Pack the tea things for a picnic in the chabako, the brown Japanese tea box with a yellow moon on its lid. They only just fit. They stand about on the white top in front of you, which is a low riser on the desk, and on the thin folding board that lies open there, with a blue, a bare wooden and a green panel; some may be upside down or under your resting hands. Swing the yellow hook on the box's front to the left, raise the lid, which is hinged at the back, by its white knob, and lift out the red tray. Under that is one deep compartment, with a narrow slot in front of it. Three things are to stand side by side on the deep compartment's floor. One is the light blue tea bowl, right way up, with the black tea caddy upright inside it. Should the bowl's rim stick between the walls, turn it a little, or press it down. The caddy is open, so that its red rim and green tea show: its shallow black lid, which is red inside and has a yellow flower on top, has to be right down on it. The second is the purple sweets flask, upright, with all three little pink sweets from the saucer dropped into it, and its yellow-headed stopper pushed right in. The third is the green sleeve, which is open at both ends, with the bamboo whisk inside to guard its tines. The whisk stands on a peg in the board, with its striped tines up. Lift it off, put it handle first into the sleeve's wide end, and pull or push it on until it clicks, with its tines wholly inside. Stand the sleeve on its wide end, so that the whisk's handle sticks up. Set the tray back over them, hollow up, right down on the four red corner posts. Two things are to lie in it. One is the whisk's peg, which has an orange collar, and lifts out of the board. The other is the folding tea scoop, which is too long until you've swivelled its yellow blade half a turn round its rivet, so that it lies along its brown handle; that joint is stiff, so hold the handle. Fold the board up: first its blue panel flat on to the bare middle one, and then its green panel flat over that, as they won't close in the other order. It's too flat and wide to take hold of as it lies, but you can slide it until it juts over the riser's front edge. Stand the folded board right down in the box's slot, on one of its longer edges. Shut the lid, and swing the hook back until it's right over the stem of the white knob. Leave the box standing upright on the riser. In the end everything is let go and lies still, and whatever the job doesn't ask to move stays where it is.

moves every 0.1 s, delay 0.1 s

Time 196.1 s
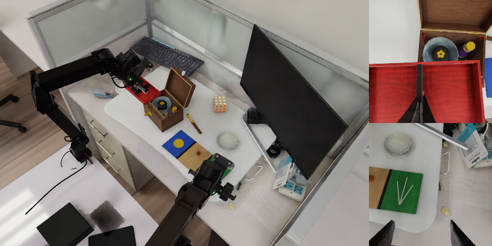C553 R531728364542571556581499441062 L459720465536587533568499427005

L548522501502506498496
L529537502502503498496
L513533502502501498496
L507522504503500497496
L505505504503500497496
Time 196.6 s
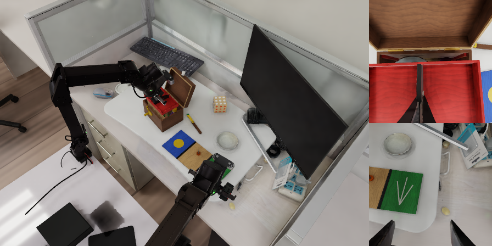C553 R531728364542571556581499441062 L475736464538588529562499422005

L504496504502500497496
L503493504502500498496
L502493503
L502494502
L502494502
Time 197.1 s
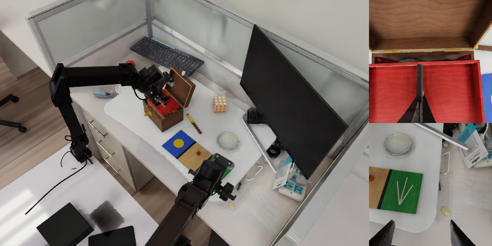C553 R531728364542571556581499441062 L476738464539587530562499422005

L501495502
L501496502
L500498501
hold
hold
